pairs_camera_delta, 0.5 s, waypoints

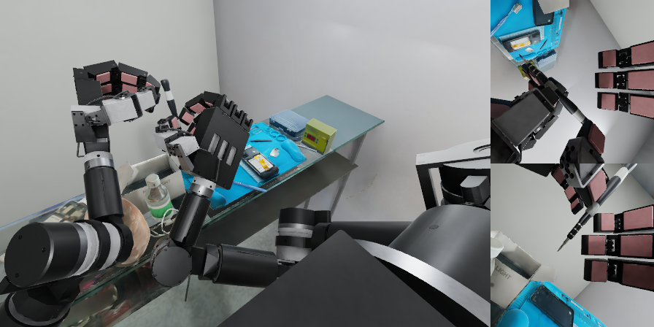R -146 -105 524, -53 -83 -14, 38 -38 84, 14, tips -21 94 158, -29 118 147, -40 124 111, -37 143 86. L -192 -153 484, 50 -83 -25, 25 42 -88, 42, tips -21 -99 156, -31 -140 156, -38 -161 133, -36 -178 105. Base. Head -36 41. Camera 563, 0 -75 -66

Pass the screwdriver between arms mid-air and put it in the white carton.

R: position x=+0 y=+0 z=+0 rotation rx=+0.0 ry=+0.1 rz=-0.1 grip=-1 thumb thumb_x=+0 thumb_y=+0 thumb_z=+0 index index_x=+0 index_y=+0 index_z=+0 middle middle_x=+0 middle_y=+0 middle_z=+0 ring ring_x=+0 ring_y=+0 ring_z=+0 | L: position x=+28 y=-3 z=+8 rotation rx=+0.0 ry=+0.6 rz=-0.6 grip=-1 thumb thumb_x=+0 thumb_y=+0 thumb_z=-1 index index_x=+0 index_y=-1 index_z=+0 middle middle_x=+0 middle_y=-1 middle_z=+1 ring ring_x=+0 ring_y=+0 ring_z=+0 | base forward=+0 left=+0 turn_left=+0.0 | head pan=+0.1 tilt=+0.0
